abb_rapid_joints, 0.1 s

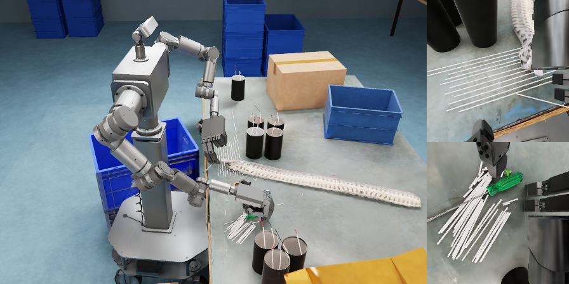R joints 130 -91 -7 16 -57 -48 -46, 552 -302 22, -8 -15 -99, -67 74 -6, 58, tips -107 -42 149, -132 -100 147, -110 -121 151, -52 -80 42, -34 -101 42. L joints -150 -69 -130 -85 -71 -31 41, 321 163 69, 32 34 -88, 61 -78 -8, 135, tips -106 19 158, -181 164 132, -157 187 135, -47 83 40, -29 104 40. Camera 503 -1621 1325, -9 82 -56, 99 11 0
T_ROB_R: MoveAbsJ [129.5,-91.4,-6.6,16.0,-57.2,-47.9,-45.7], vmax, fine, tool0;
T_ROB_R: g_MoveTo 57.6;
T_ROB_R: Set_thumb [-107.2,-41.6,149.1];
T_ROB_R: Set_index [-131.6,-100.3,147.1];
T_ROB_R: Set_middle [-110.4,-121.4,151.2];
T_ROB_R: Set_ring [-51.5,-80.1,41.6];
T_ROB_R: Set_little [-34.4,-101.2,42.4];
T_ROB_L: MoveAbsJ [-150.4,-68.6,-129.9,-85.0,-71.2,-30.6,41.4], vmax, fine, tool0;
T_ROB_L: g_MoveTo 135.4;
T_ROB_L: Set_thumb [-106.3,19.4,158.3];
T_ROB_L: Set_index [-180.6,164.4,132.5];
T_ROB_L: Set_middle [-157.3,186.9,134.9];
T_ROB_L: Set_ring [-46.5,83.4,40.5];
T_ROB_L: Set_little [-28.8,103.8,39.7];

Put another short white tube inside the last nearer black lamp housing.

T_ROB_R: MoveAbsJ [129.6,-91.7,-7.0,15.0,-57.3,-47.5,-44.9], vmax, fine, tool0;
T_ROB_R: g_MoveTo 40.3;
T_ROB_R: Set_thumb [-107.7,-45.1,146.8];
T_ROB_R: Set_index [-122.9,-92.0,145.4];
T_ROB_R: Set_middle [-101.7,-112.4,148.8];
T_ROB_R: Set_little [-34.5,-101.2,42.1];
T_ROB_L: MoveAbsJ [-148.8,-69.3,-129.9,-82.7,-70.0,-31.4,40.5], vmax, fine, tool0;
T_ROB_L: g_MoveTo 134.5;
T_ROB_L: Set_thumb [-106.3,19.6,158.2];
T_ROB_L: Set_index [-180.3,164.2,132.6];
T_ROB_L: Set_middle [-157.1,186.7,135.1];
T_ROB_L: Set_ring [-46.6,83.5,40.3];
T_ROB_L: Set_little [-29.0,103.9,39.2];
